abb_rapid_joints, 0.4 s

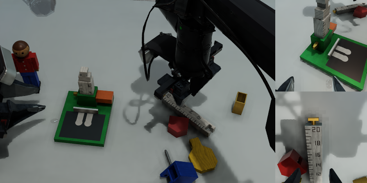R joints 28 141 131 -79 2 -21, 428 -90 54, -1 -1 -100, 74 -67 0, 35. L joints 6 110 50 10 59 48, 400 200 55, 41 -81 -41, -89 -45 1, 44. Camera -31 -29 623, 63 5 -77, 7 -100 0
T_ROB_R: MoveAbsJ [27.8,140.7,131.2,-79.4,1.8,-20.8], vmax, fine, tool0;
T_ROB_R: g_MoveTo 34.7;
T_ROB_L: MoveAbsJ [6.2,110.5,50.0,10.3,58.6,47.6], vmax, fine, tool0;
T_ROB_L: g_MoveTo 44.2;

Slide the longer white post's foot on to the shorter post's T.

T_ROB_R: MoveAbsJ [27.6,140.4,125.3,-73.6,1.3,-21.6], vmax, fine, tool0;
T_ROB_R: g_MoveTo 28.8;
T_ROB_L: g_MoveTo 45.2;
